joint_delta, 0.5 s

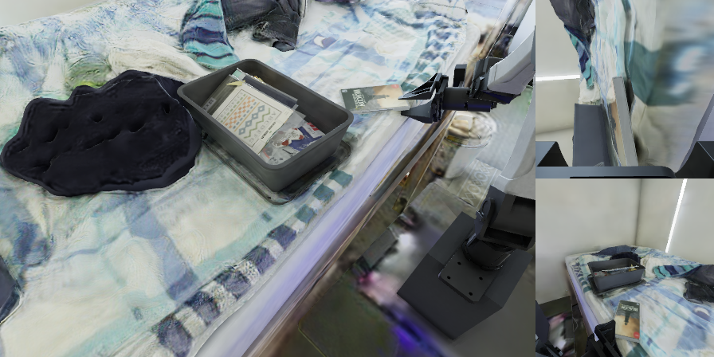R joints -61 126 65 5 -68 37, 333 -254 69, 91 27 -31, -29 -8 -95, 43. Camera 63 497 612, 47 -45 -76, -69 -73 0

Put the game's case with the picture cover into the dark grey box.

R518522516558528567457
